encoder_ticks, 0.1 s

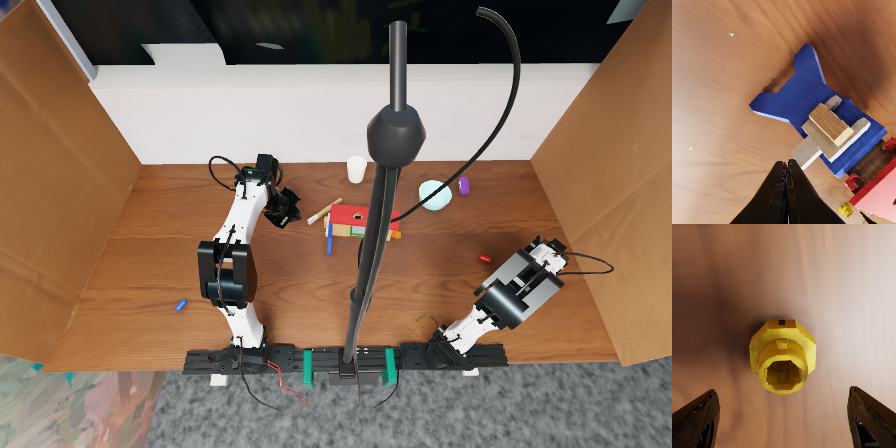R joints -52 95 60 -54 0 46, 164 -477 59, 1 0 -100, -99 16 0, 59. L joints -7 101 90 -64 26 -52, 373 138 185, 19 -44 -88, 63 -63 46, 0. Camera -184 42 995, 55 -2 -84, -2 -100 1
1452,3132,2728,1430,2048,2566,59,1970,3200,3070,1320,2342,1455,0

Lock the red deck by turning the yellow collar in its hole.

1452,3140,2714,1452,2051,2563,60,1970,3200,3070,1320,2342,1455,0
